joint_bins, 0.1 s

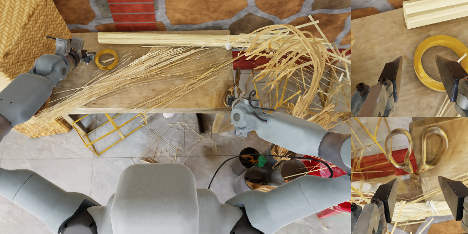R joints -92 -41 46 128 -28 0 -43, 483 -290 496, 60 -10 -80, 17 99 0, 50. L joints 121 37 -70 -84 -114 25 -4, 699 323 510, 68 -19 -71, -26 -96 0, 39. Camera -8 -36 1572, 35 0 -93, -2 -100 -1

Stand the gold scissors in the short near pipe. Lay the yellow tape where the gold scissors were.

122 126 129 124 127 126 130 127 132 130 128 130 128 125 129 100
